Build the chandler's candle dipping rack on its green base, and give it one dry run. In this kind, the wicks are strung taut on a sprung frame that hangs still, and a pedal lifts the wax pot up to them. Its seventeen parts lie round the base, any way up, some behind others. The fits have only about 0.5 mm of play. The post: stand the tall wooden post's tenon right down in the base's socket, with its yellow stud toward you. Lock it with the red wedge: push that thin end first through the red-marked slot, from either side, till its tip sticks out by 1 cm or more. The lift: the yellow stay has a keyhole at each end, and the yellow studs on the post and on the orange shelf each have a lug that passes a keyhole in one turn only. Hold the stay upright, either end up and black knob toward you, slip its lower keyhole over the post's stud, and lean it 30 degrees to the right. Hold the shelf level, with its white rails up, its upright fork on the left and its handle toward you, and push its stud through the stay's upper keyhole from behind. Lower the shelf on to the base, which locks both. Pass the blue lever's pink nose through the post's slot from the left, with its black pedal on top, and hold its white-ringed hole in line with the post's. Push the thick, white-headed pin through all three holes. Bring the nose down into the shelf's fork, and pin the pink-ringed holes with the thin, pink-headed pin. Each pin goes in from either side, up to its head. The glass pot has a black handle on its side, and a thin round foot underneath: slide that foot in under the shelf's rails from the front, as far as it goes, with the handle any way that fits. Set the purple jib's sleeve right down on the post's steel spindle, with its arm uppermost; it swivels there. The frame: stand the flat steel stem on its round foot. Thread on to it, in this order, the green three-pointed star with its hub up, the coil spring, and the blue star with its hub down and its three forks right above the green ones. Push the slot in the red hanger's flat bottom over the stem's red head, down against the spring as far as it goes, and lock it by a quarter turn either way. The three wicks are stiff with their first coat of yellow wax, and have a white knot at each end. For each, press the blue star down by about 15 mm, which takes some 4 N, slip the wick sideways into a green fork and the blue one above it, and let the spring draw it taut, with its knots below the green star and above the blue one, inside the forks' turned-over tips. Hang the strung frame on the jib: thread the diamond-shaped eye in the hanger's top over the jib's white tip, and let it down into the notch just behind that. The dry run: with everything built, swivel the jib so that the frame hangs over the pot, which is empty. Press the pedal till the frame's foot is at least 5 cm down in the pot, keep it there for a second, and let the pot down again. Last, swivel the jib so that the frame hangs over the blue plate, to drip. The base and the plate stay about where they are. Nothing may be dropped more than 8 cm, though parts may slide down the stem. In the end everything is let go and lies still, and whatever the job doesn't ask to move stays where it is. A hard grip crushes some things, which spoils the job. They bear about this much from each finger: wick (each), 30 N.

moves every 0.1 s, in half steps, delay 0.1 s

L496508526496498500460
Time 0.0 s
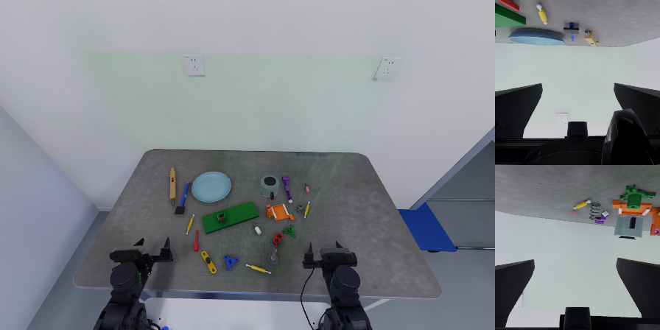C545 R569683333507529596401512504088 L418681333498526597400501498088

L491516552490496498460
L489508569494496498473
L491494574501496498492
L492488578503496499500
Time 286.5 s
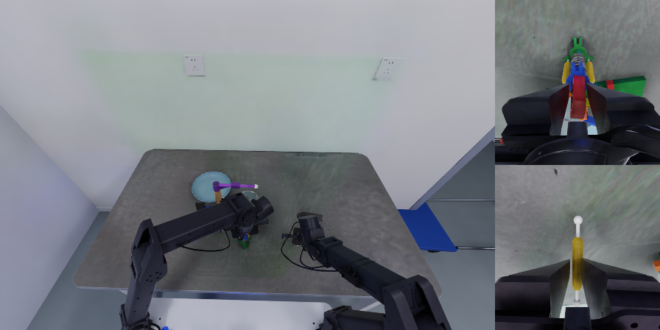C545 R551699348500579561401493509010 L499683343496596527401500484018

R441480482541496499500 L499504502
R440482484540498500500 L499506502
R438482483539498500500 L499506502
R437482485538500502500 L499506502501500503506
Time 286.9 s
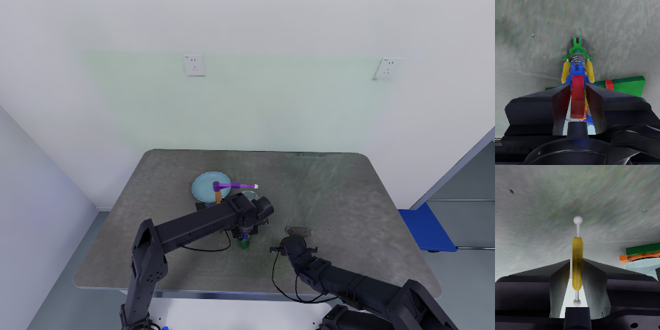C545 R539698342498564577400495501010 L499683343495596527401500483016

R437482485536500501500 L499508502500500500506
R435484486535500503500 L500508500
R435484486535500503500 L500506500
R435484486533500504500 L502508501
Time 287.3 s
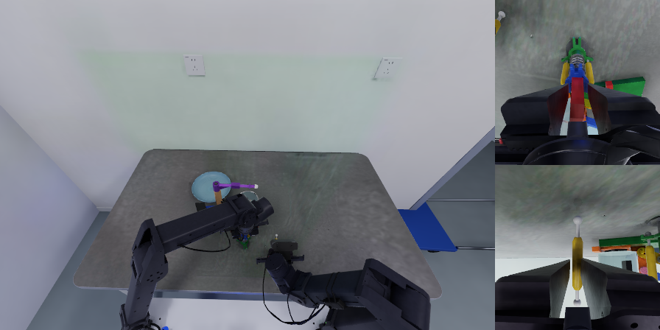C545 R528698338496550587400498496010 L498684343495596527401499483021

R434484488533500504500 L502512501
R430486488530498505500 L500514500
R433488490528498504500 L500514500
R458488497518500505500 L500512500
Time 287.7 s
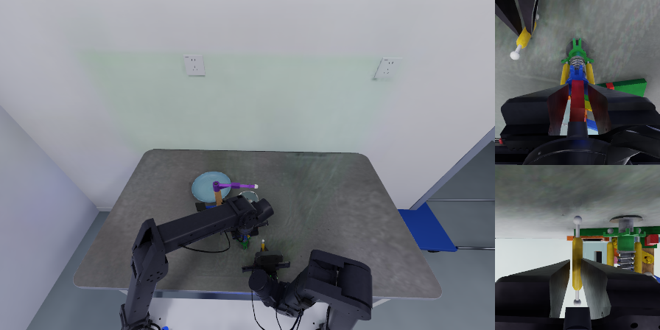C545 R513698334492532594400500492010 L498686343495596527401500483021

R467488498514502503500 L502510501
R467492498513502501500 L500510500
R464496495513500499500 L500512500
R473496498513500501500 L500512500
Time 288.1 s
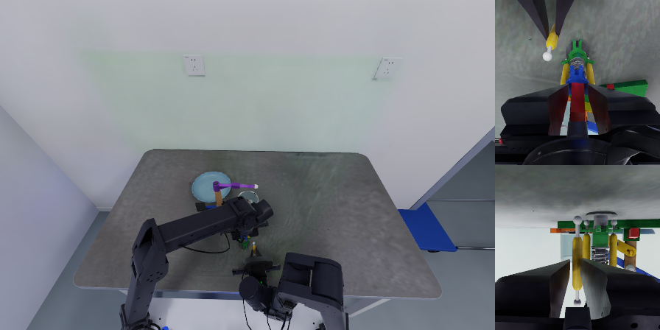C545 R505698333491524597400500491010 L498687343495596528401500483021

R485494499508500501500 L500508500
R490492505506500500500 L500506500
R489494507 L500506500
R488496508504502500500 L500506500
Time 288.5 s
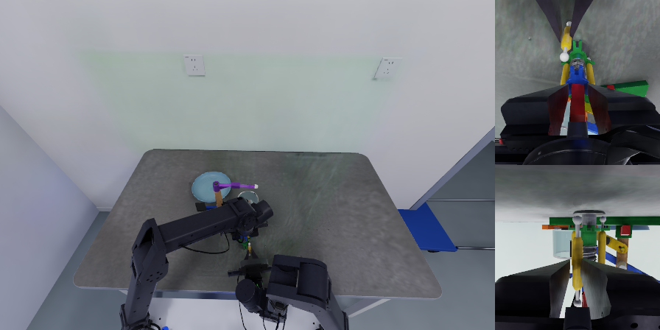C545 R501698333490520598401500490010 L498688343495596528401500483021

R488498508504502500500 L500506500
R489498511506502500500 L500506500
R489496511 L502504501
R495494507 L502504501
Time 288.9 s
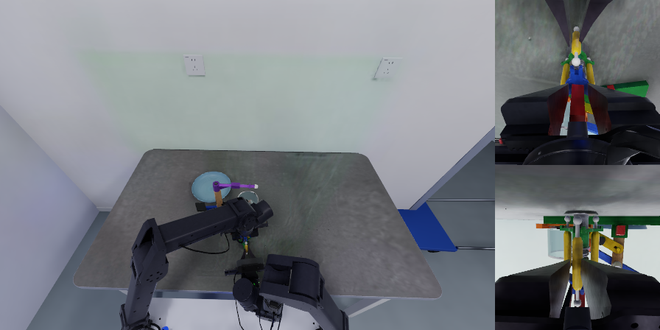C545 R498698334490518598401501490011 L498688343495596528401500483021

R500496504 L500504500
R504498501 L500504500
R504498501 L502504501
R504496501 L503504499
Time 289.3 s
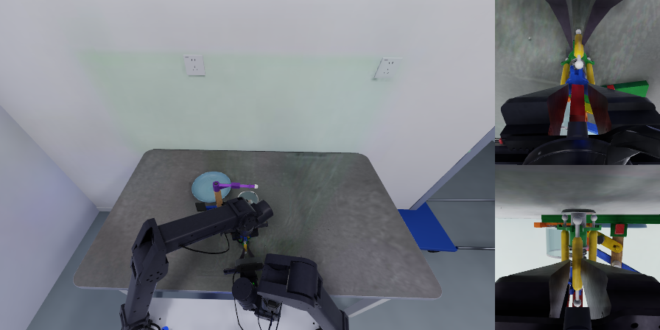C545 R498698335490517598401501490010 L498688343495596528401500483021

R504496501 L503504499
R504498501 L500504500
L500504500
L500504500
L502504501
